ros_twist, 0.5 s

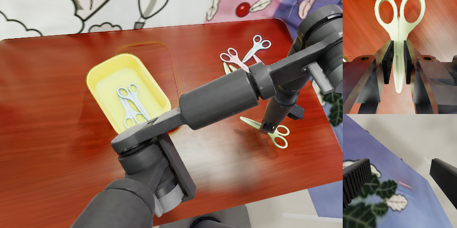R 457 -419 150, -3 3 -100, -71 -70 0, 74. L 355 -31 81, -12 -20 -97, -86 51 1, 13. Camera 197 277 641, 35 -11 -93, -11 -99 8

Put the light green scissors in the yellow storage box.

right_twist: {linear: {x: 0.000, y: 0.000, z: 0.000}, angular: {x: 0.00, y: 0.00, z: 0.00}}
right_gripper: {position: 0.074}
left_twist: {linear: {x: 0.093, y: 0.255, z: 0.057}, angular: {x: 0.01, y: 0.00, z: -0.56}}
left_gripper: {position: 0.008}
